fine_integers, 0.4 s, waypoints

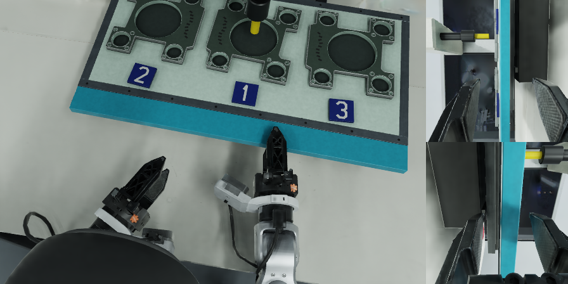R 333 -93 112, 98 17 -2, 2 1 100, 42. L 248 63 117, 91 -41 -1, -1 1 -100, 46. Camera 70 -55 682, 39 9 -92, 21 -98 0
33339,-9325,11200,11299,13584,13186,4210,24788,6305,11672,-9792,15247,-15053,4621

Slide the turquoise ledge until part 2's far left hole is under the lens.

33539,-9508,11478,11239,13489,13247,381,21571,4189,11355,-9351,15840,-15635,4636
